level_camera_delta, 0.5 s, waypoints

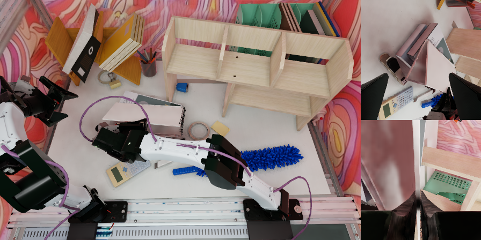R -141 701 405, -6 48 88, 5 -88 48, 5. L -405 642 439, 27 65 72, 59 -70 41, 93. Camera 849, -1 86 50, 100 1 0

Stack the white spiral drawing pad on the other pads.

R501494504503502501495 L500499500
